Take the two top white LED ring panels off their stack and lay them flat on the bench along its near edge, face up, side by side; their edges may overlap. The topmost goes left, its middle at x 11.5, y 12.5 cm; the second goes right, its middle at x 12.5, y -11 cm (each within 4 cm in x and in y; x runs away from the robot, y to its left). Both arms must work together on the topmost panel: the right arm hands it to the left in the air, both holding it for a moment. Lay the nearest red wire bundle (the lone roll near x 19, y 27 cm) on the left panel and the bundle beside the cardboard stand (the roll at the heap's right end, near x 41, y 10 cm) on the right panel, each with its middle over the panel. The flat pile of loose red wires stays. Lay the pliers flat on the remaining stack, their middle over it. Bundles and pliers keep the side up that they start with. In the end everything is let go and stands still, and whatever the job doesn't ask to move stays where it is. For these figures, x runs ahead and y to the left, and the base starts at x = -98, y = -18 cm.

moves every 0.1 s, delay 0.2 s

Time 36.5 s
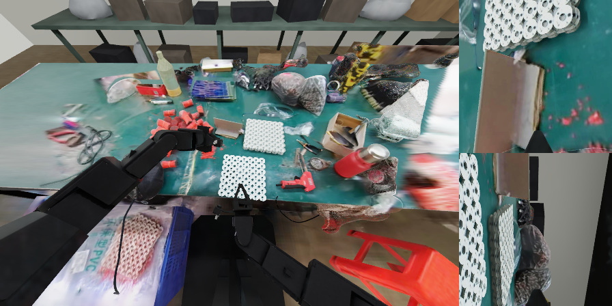C559 R513627291499500600500400500000e582604212 L490618341562561549490568428000e405579266

hold
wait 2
R501502500496500501514 L503502499
R501503500492500501506 L506503500498499501500
R500500498489499502508 L513507499497498501500
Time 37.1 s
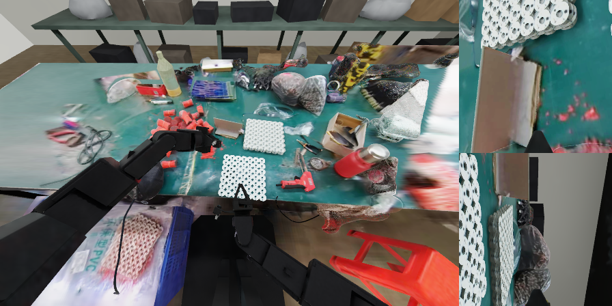C559 R513627291498500600499400500000e583604213 L488618340561562549489568427000e404579265

R501500497485500504500 L519507501496498500500
R502500496480500505511 L529509499495497500500
R503502495476500506510 L529512501494496501500
R505498498477501506514 L530513500493496500500
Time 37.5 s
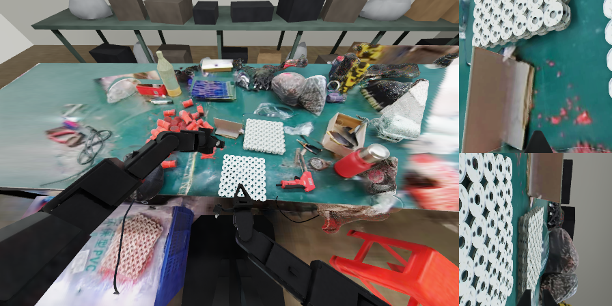C559 R513631291497518598500402518007e584604212 L490620339559565549490565425000e406581266

R505497500477501505510 L529514501493495500500
R504497500477501505514 L530514501493495501500
R503496503478502506510 L529515501492495501500
R502496506478503506514 L530514501492496500500
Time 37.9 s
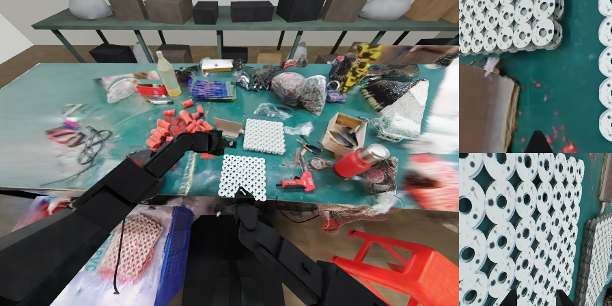C559 R514637287493560580503420560025e585603211 L501625339552572546493558419000e417586269

R499495509478503506510 L528514502493495501500
R499496510478503506514 L528513502493495501500
R501499508477503505510 L529512502493495500500
R501501508480503504512 L529512502493495501500
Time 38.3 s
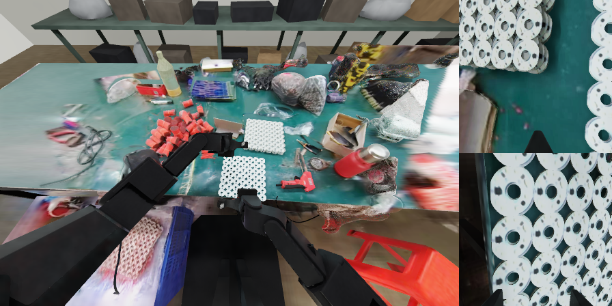C559 R515640284489585551506450586041e581605213 L510631338547578542497549413000e428590271

R500505506482503503507 L529512502493495501500
R500508502486502502507 L521507502495497500500
R499506503490503502500 L511502501
R498503501494502502500e485502500 L502499504
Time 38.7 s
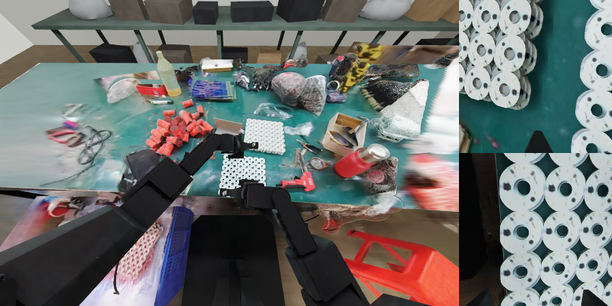C559 R516640285486596525507475597054e571607217 L519637337543582537501541409000e438593272

R496502502498502502500 L502498504
R495501501 L502498504
R498501500 L502498504
R497501500 L502498503
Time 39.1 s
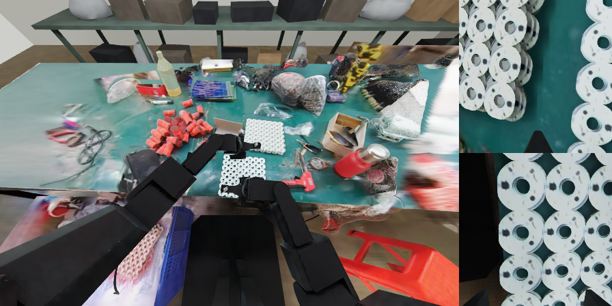C559 R517641286485597519509482598056e568608218 L520638337543583537502540408000e440593272

R497501500 L504497502
R498501499 L504498501
L503498501
hold
